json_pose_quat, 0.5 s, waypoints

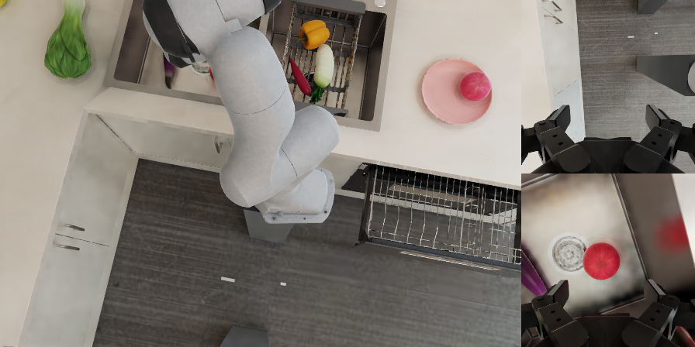R 223 -629 201, -5 -4 -100, -94 34 3, 85. L 334 242 534, 1 -1 -100, -100 2 -1, 85. Camera -6 -7 1498, 4 -21 -98, -98 -18 0
{"right": {"position": [0.223, -0.629, 0.201], "rotation": [0.034, 0.576, -0.817, 0.003], "gripper": 0.085}, "left": {"position": [0.334, 0.242, 0.534], "rotation": [0.003, 0.701, -0.713, 0.007], "gripper": 0.085}}

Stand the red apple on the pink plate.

{"right": {"position": [0.231, -0.626, 0.094], "rotation": [0.033, 0.616, -0.786, 0.028]}}
